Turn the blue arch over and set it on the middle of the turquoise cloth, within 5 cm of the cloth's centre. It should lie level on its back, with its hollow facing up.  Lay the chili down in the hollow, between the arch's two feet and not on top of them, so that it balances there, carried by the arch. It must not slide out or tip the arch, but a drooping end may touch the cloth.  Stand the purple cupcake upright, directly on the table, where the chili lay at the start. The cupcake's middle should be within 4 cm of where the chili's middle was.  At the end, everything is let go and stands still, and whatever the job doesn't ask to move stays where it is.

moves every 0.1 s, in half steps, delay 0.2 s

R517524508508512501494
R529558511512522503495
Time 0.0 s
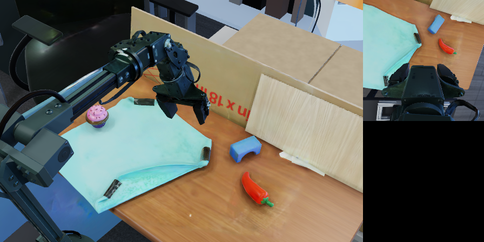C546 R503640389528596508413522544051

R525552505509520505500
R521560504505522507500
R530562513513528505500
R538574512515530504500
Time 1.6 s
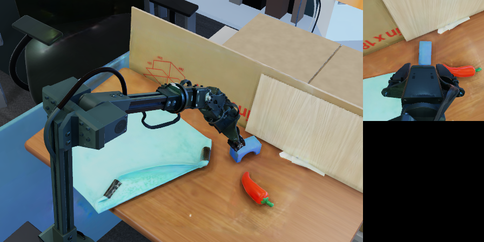C546 R525668401542588524450499587046

R504528498
R506528497498502500500
R506526497
R500522496
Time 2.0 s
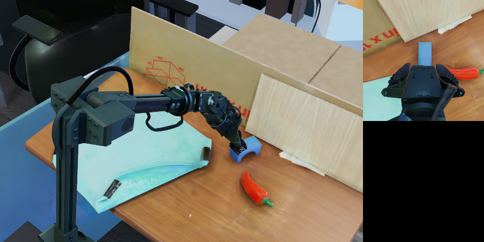C546 R526670402543587525452499588046

R497518494
R497514494
R497514494
R497514494
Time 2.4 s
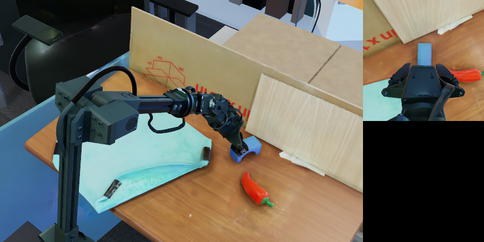C546 R527672402543587525452499588046

R496514496
R498512496
R498508496
R498504498
hold
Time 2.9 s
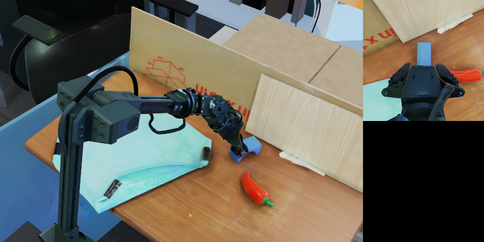C546 R527673402543587524452500588046

hold
R506518501500500500495
R515532504500500500495
R515542504
R517536508
R513516509500500500493
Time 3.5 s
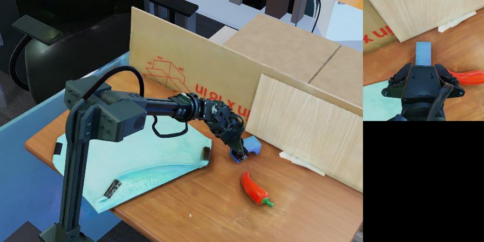C546 R529679402542588523452500588042

R504504504500500500493
R500498502500500500486
R500496502502500500486
R500496502502500500486
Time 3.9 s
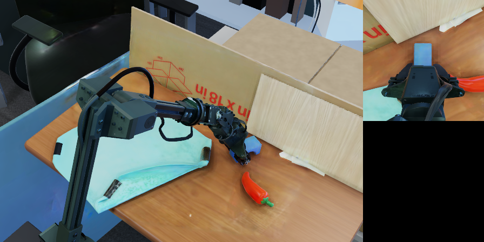C546 R530681403542588523452500588032

R500498502500500500486
R502498502500500498493
R500498500502500500493
R486462502497502506493
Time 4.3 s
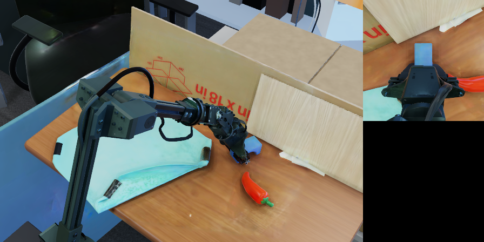C546 R530681403542588523453500588030

R472424503492504515490
R459422509491506523490
R451438516491506527490
R441468515486506534490
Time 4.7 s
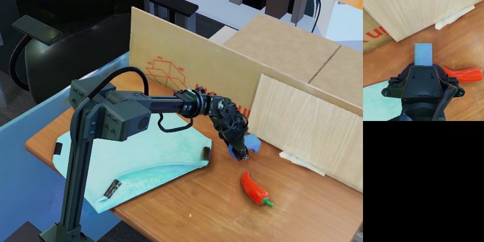C546 R528674401536592516457501590030

R441478515486506534490
R441480513486506534490
R441482513486506536490
R443486513486508538490
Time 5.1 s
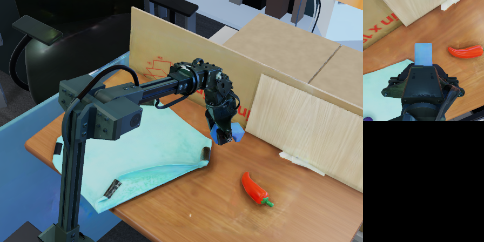C546 R516665403512599504463500593030

R443490513488506538490
R443492513488508538490
R441494513486508538490
R443496511488508538490
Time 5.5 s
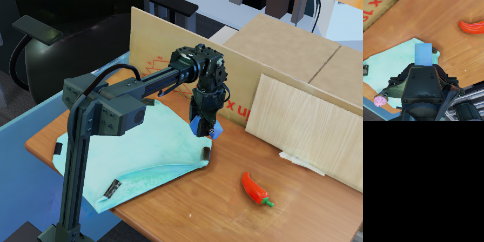C546 R505663405485599496468499595030

R443500511488508538490
R445502510488510538490
R445504510490508539490
R442510507490508539490
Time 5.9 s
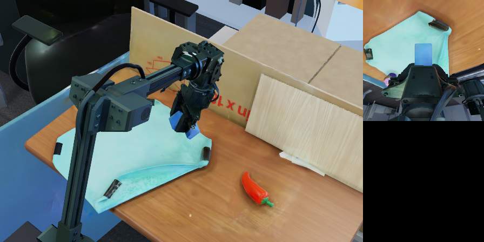C546 R495662406459591490475499597030

R440514505489508540490
R440512505489508542490
R444512505491508541490
R446516502490508537490
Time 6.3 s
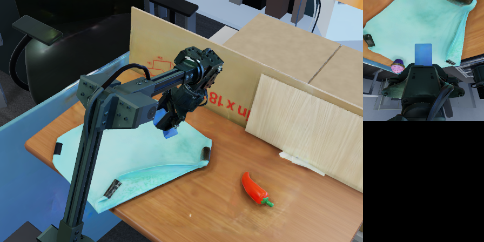C546 R486662409436576491482496598030

R452514504492506533490
R460512503493504527490
R472516501494502519490
R480516500496500515490
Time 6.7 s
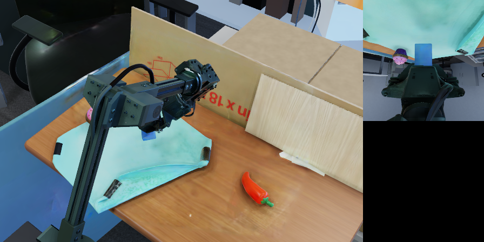C546 R479664410422562493487496599030

R482516500495500511490
R482516500495500511490
R482514500497500510490
R484514500499500508490
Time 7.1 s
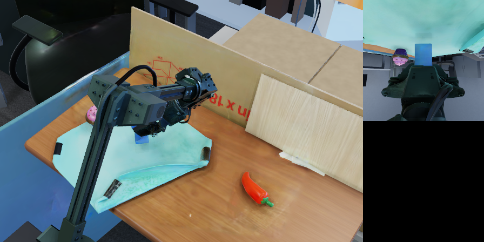C546 R476667410417555492490498599030

R486514500499500508490
R488508501499498506490
R490504499
R490502499
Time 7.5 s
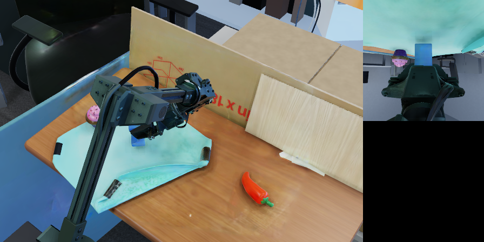C546 R475669410414551492490499600030

R492502501
R492500501
R492502501
R494502501
R496500498
hold
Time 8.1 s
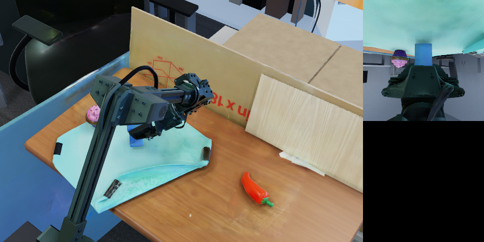C546 R474670411414551491489499599030

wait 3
R502502500498500502490
R504506502496500504490
R504504502496500502514
R502502500498502500513
R502498500498502500509
R504498502
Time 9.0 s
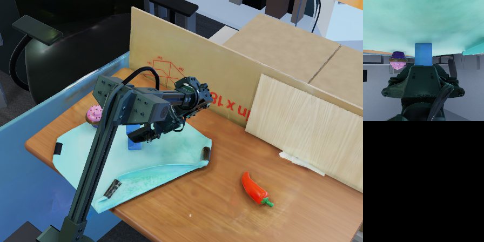C546 R473671410413548490489501599041

R504498502
R504498500
R502500498502500484507
R500500498504500467507
R500496500507498457500
R498496496505496457500
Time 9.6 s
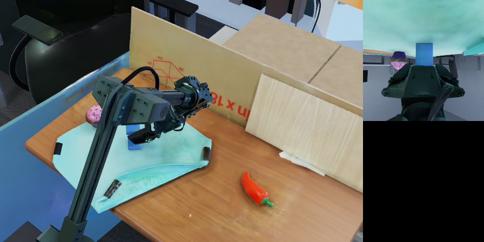C546 R473671411415552492490500600046

R498498496503498457500
R500498498503500457500
R500498498505498459500
R500496498505496459500
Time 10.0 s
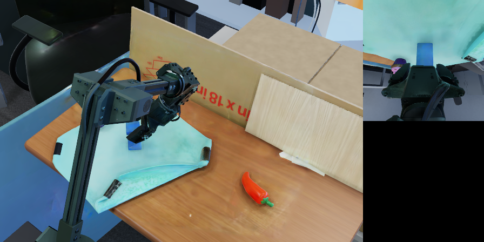C546 R473671411436577494490499600048

R500498498503498457500
R502498500505498457500
R500496498505498459500
R500496498505498459500
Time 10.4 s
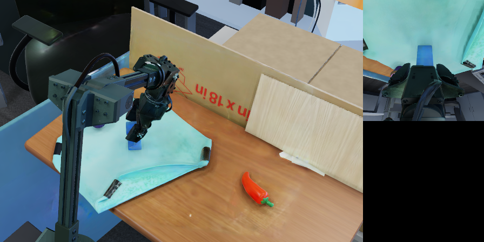C546 R473671411457590496490500599048

R500496498505498459500
R500498500505498459500
R498498500505496457500
R498496502507496457500
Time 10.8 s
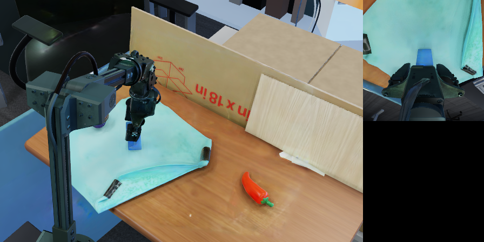C546 R473671411484599499491500600048

R496496500507496459500
R498496500508498461500
R498496500505496459500
R498496502505496459500
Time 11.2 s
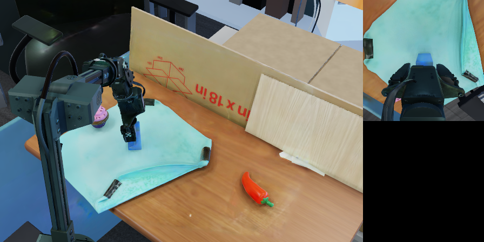C546 R473672410513599501491500600048

R500502500505496459500
R498506498506496461500
R498504498506496461500
R498502498503496459500
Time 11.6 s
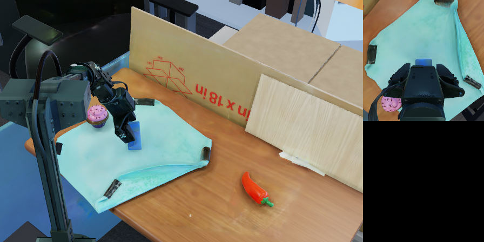C546 R473671410540591505492498600048

R498502500503496459500
R498502500501498460500
R498504500499498476500
R498504500499496492500
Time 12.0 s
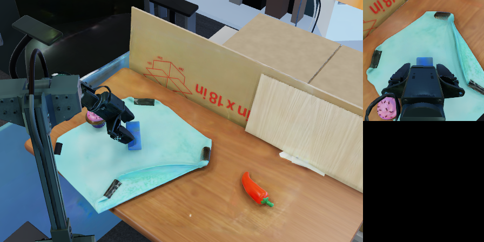C546 R473672411566575509491496600048

hold
hold
hold
hold
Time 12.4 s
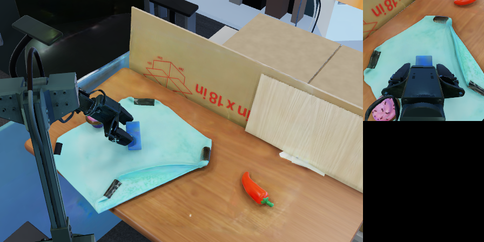C546 R473672410568573508490498599048

hold
hold
R504516500500500500496
R510532497
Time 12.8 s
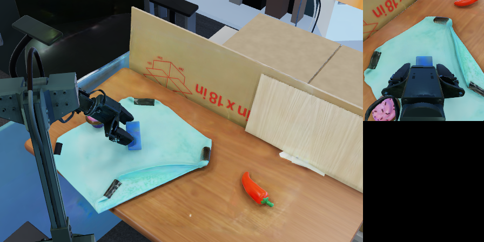C546 R473672410568572509490498599048

R511510493
R511480489
R507476495500502500493
R504486500502502502493
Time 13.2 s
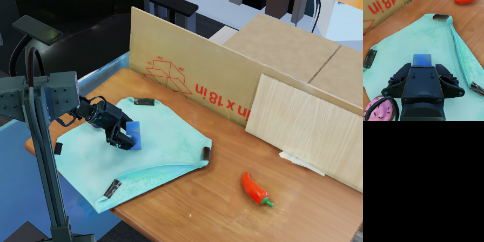C546 R473674410569572510488498599045

R504496498500502500486
R504496500500502500486
R504498500500502500486
R504498498498502500486
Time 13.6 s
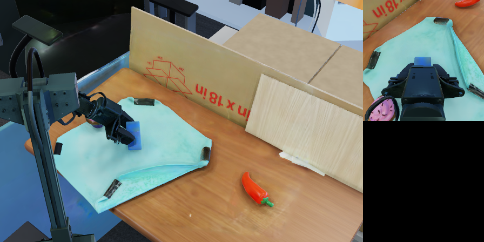C546 R474673410569572511488497599030

R504498498498502500493
R502498500500502502493
R501488506500500518493
R497478512498500532490
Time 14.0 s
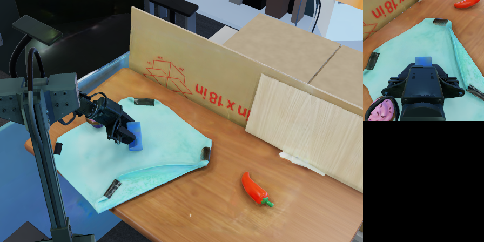C546 R474673409569571509489498599030

R501478512498502538490
R501482512501502540490
R503490506501502540490
R505492507500502538490
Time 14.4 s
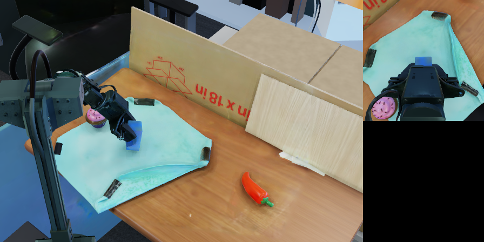C546 R474670409553585504489503599030

R505496507500504538490
R503500508500504538490
R505504505500502538490
R504504504500502538490
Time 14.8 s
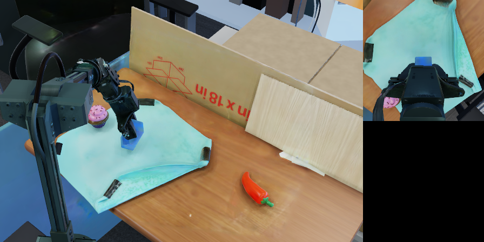C546 R474670409524597501489502599030

R506506503498504538490
R505508505496502539490
R504510504494502539490
R504512504494502539490
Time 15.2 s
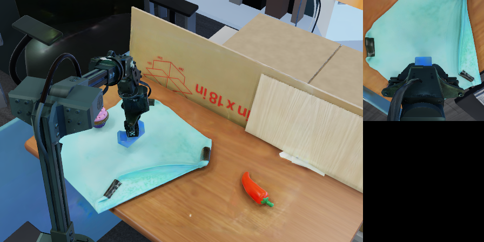C546 R474669410500600502488498599030

R505512505494502539490
R505512505494502539490
R504514504496502539490
R504516504496502539490
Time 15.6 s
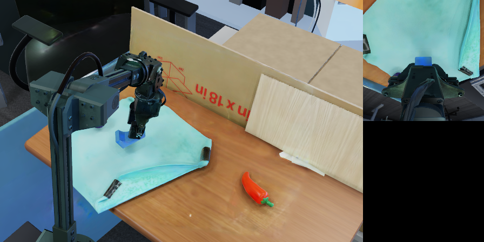C546 R475671410469595497488499599030

R504518504494502539490
R504518504494502537490
R504514504497502523490
R502514504497502523490
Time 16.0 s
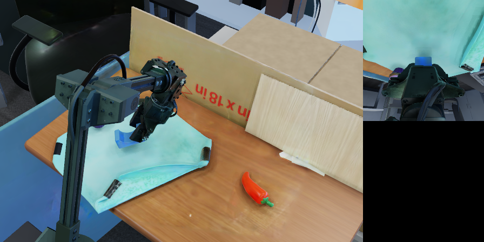C546 R475673410445583495489499599030

R501512506498500530490
R500514504497500525490
R504510502497502510490
hold
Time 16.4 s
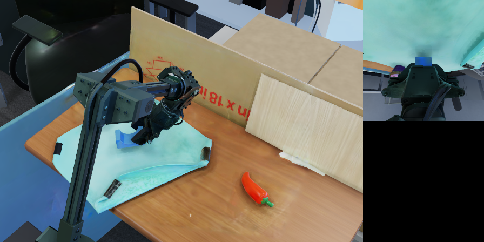C546 R476676410432573493489500599030

hold
hold
hold
hold
hold
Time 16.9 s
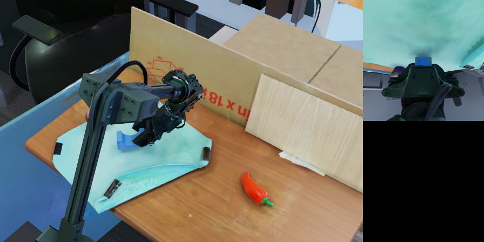C546 R476676410432573493490500599030

hold
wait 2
R500508500500500502490
R500514502500500504490
R498510500498500504514
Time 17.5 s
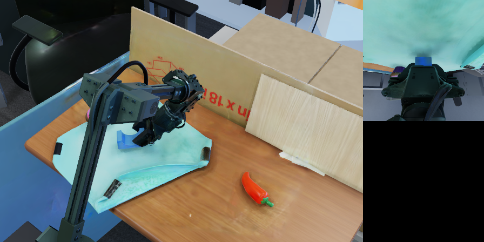C546 R476676411431572493490500599030

R500504500500500500511
R500500500500500500508
hold
hold
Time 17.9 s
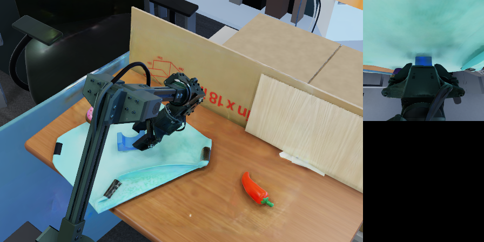C546 R476678411430571493490500599040

hold
R516466498502504496500
R530434497501508490500
R550442482502518482500
R563462469503522475500
R551484470500518482500
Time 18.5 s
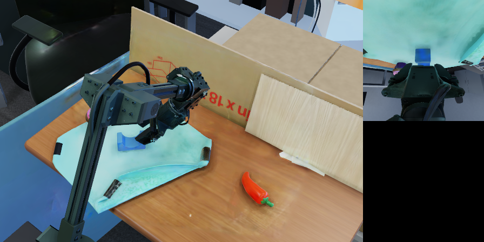C546 R479671410431572496493499600040

R549490468498518482500
R556496461495522478500
R548494464496518482500
R550496464496520482500
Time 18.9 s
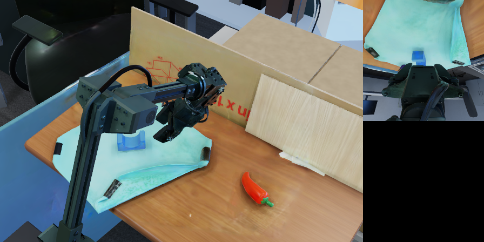C546 R489666406441580505505497600040

R556500461493522479500
R546498466494518481500
R548498464494520483500
R556500459493524479500
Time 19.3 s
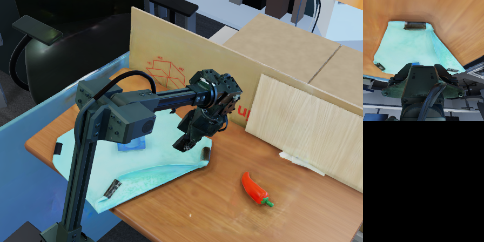C546 R500666399452587511519498598040

R546500464494518483500
R548498466492518483500
R558498465491522479500
R549496472494518483500
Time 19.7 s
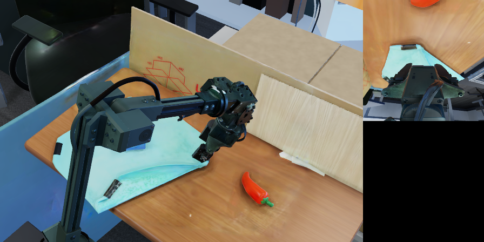C546 R510666392464593513532499595040

R550502466492520483500
R558508461490524479500
R545506469492518483500
R546506466490518483500
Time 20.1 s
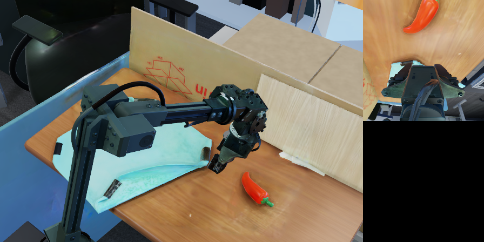C546 R520667385477597512545500589040

R554508465488522479500
R545504473490518485500
R539508473491516489500
R537510474491516489500
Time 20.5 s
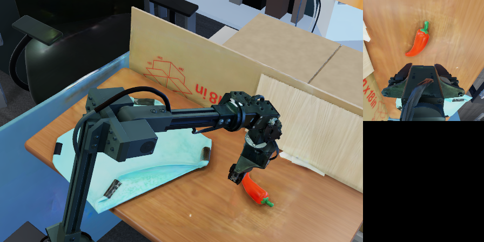C546 R529668380489599509556499583040

R535510474491514489500
R530510478491512491500
R520514486493508493500
R511520489495504495500
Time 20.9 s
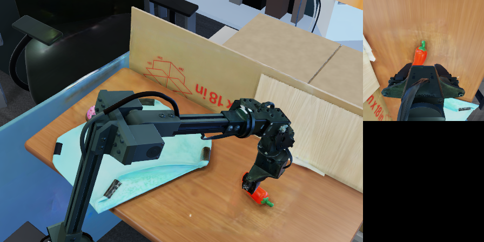C546 R535669376496600504563499577040

R507520491496504496500
R505518489496504498500
R505516489496504496500
R507518489496504496500
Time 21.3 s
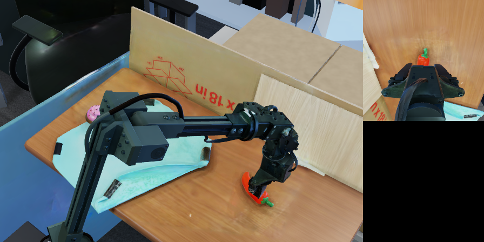C546 R537671375499600504565497576040

R503518490
R501514492
R499508492
R499504494
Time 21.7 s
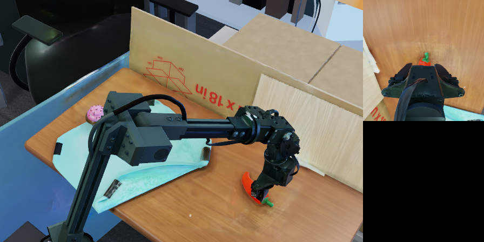C546 R539673375501600504566497575040

R500504496
R499506494
R499504494
R500504496
hold
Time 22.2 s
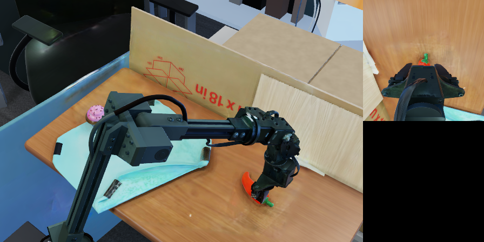C546 R539673374501600503566497575040

hold
R498516496498502500495
R496530496500502500495
R496538496
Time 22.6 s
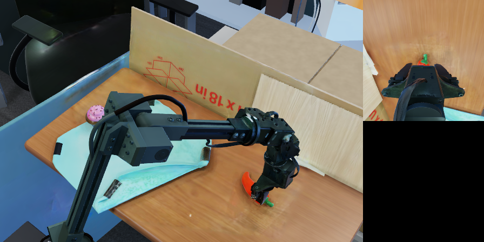C546 R539674374502600502567497575039

R498534498
R498518500500500500493
R496506500500500502493
R500500500500500500486
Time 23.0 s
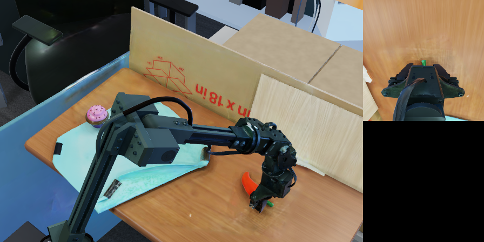C546 R538680373502600502567497574035

R500500502500500500486
R500500502500500500486
R500500502500500500486
R500500502500500500486
